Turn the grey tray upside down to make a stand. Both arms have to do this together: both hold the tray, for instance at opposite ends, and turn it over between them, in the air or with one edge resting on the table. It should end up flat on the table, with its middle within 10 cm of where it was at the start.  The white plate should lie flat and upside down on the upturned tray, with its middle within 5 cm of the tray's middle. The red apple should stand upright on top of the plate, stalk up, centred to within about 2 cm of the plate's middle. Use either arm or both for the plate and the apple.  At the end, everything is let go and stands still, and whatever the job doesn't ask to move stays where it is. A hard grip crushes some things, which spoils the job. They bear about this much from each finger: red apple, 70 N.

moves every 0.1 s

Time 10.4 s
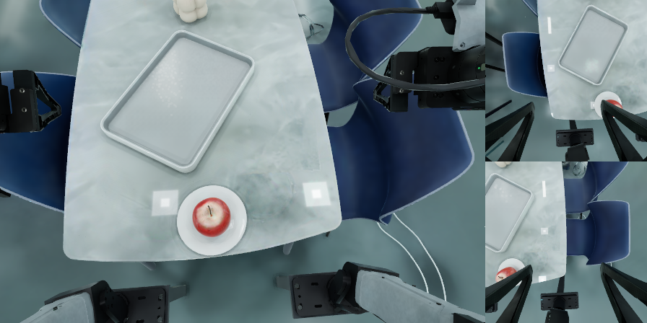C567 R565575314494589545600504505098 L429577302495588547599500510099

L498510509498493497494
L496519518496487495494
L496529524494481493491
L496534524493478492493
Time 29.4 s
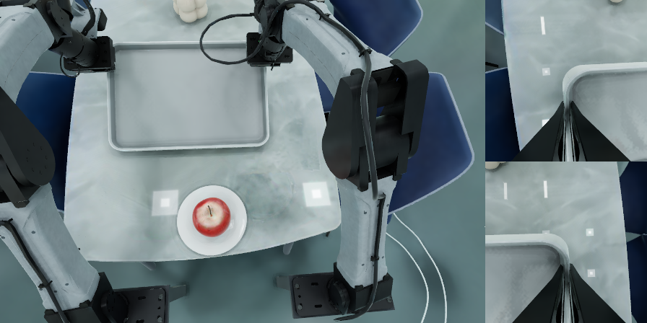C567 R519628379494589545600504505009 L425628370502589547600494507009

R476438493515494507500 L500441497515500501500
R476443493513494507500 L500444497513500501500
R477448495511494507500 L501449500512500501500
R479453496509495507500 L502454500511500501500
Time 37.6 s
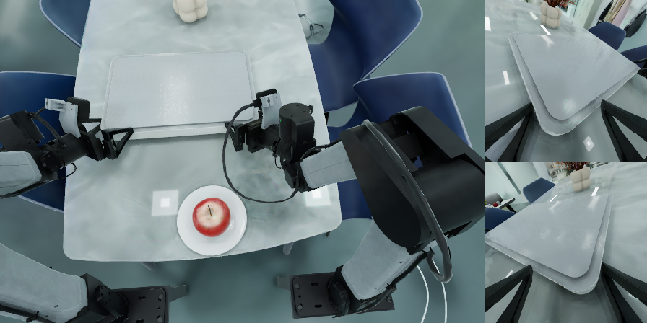C567 R506641343440544567580530552098 L430641336549544576587468462099

R482513491492490505500 L516516496495507495500
R483514492492490505500 L516516496495507495500
R483512492493490505500 L517515496495507495500
R483511493493491505500 L517514496496507495500
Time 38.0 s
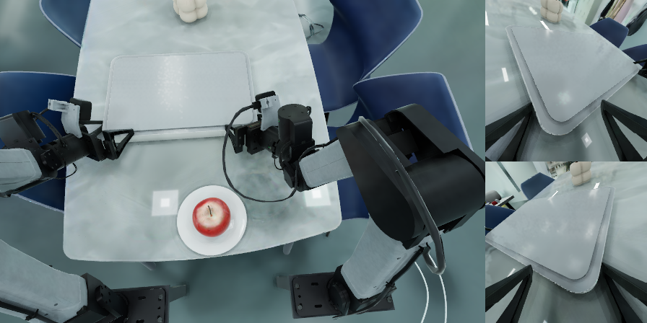C567 R505643343439546565579532552098 L429643336549546574587467463099

R483512493493491505500 L517515495495506495500
R484512492493491505500 L518515495495506495500
R484512491493491505500 L518515494496506494500
R485512490493491505500 L519515494496506494500
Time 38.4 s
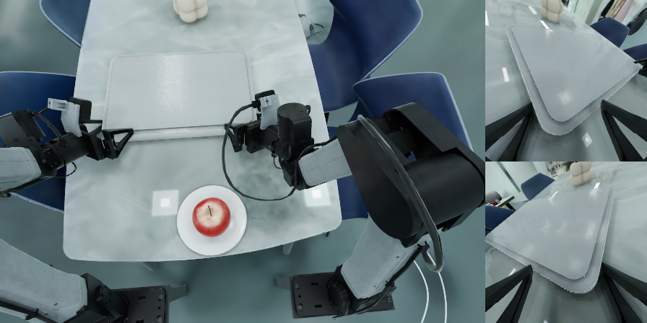C567 R505643343439546565579532552098 L429643337548547574587468463099

R485512490493491505500 L519515493496506494500
R485512490493491504500 L519515493495506494500
R485512490493491504500 L519515493495506494500
R485511490493491504500 L519515493495506494500
R485512490493491504500 L519515493495506494500
R497508491493491504500 L507511492495506494500
R509505492493491504500 L495508491495506494500
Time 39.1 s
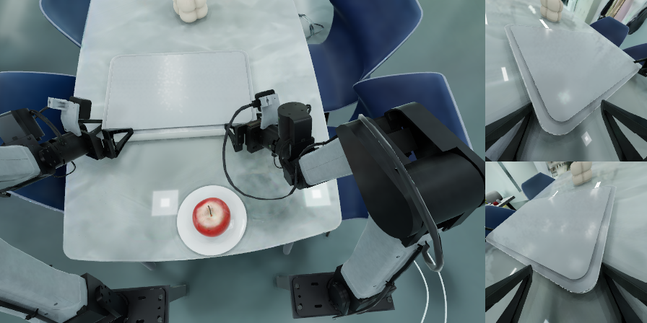C567 R505643343438546563578534553098 L429643336550548572586466463099

R517501492494491504500 L487504492497506495500
R523497495496494503500 L479504493499504496500
R518478493497497501500 L483484489499502498500
R510461489 L488466483497500500500
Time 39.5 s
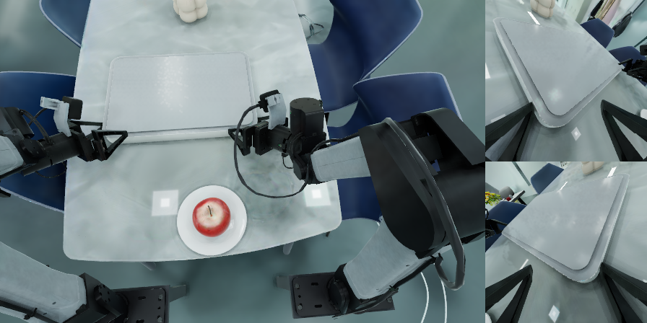C567 R507640338430548553571541557098 L429640332560547565580455459099

R499461487499501497500 L494469478494499500488
R489472485498501495500 L499476479493500501488
R485490484495502493500 L500493479490500500494
R489496488495506490500 L500501476487500499490
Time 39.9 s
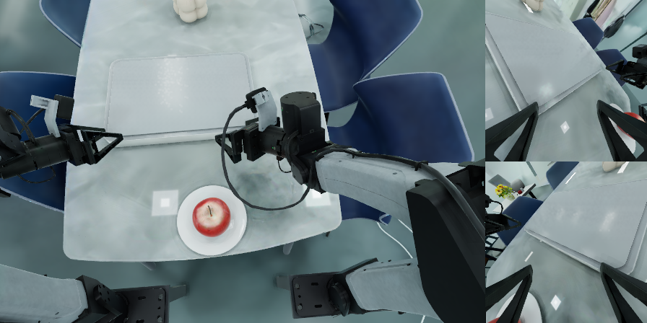C567 R498630327427552543566542562098 L434631323566548558574445462085

R492494491497508489500 L500500476487500499490
R493493492498509489500 L500498477488500500495
R496492491499509489500 L500496476488500500490
R498492489499509488500 L502495474487501500490
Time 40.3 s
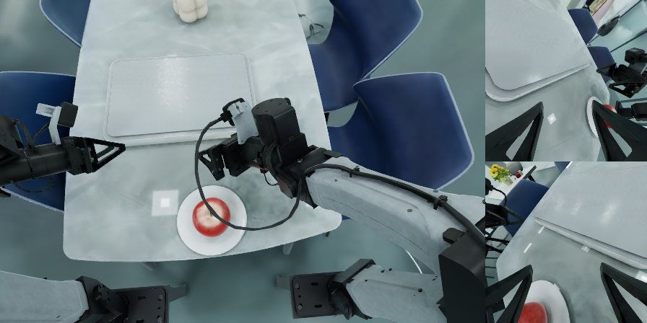C567 R490628316430561537567539563098 L440627314572550548567433469070

R500492489500509488500 L502495474487501500495
R502490489501509488500 L501502474487502501490
R505490487502509487500 L502509473486502500490
R506489488503509487500 L503514473486502500500
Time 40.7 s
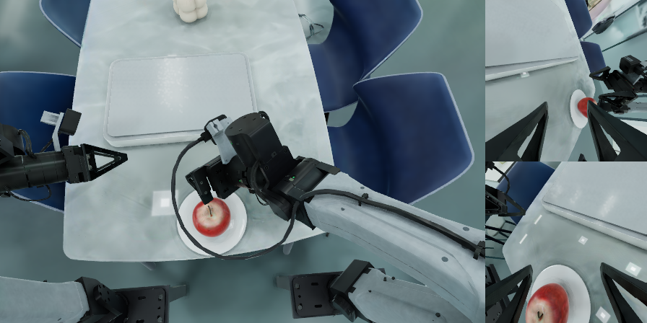C567 R486625302436570531568533565098 L445624306578549540560424476059

R509487488505509487500 L505520469484503500490
R512486487506508487500 L508526464481503499491
R514486488507508488500 L509528463481504499500
R516485489508508488500 L510527461480504498490
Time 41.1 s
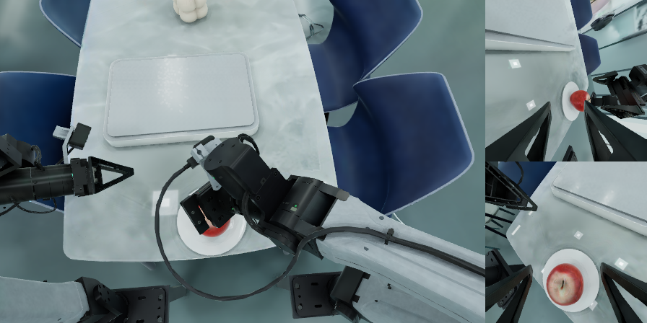C567 R485622289443576529568525569098 L449626298582548532555418485047

R519485491509508488500 L511526462480505497490
R519485494509508489500 L510524464480505498495
R516487502509509491500 L507522469483505499500
R515494508509509493500 L506520470484505499490
